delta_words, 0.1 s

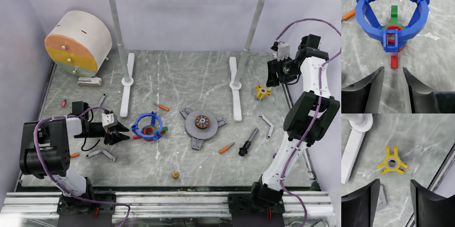R 461 813 645, -24 84 48, 91 3 41, 49. L -144 896 434, 94 28 20, 20 0 -98, 31. Camera 954, 3 86 51, 100 -4 0

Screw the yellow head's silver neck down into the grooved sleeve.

R left 9 down 15 away 17 tipnear 1 tipright 1 open 1 L right 0 tipaway 0 open 1
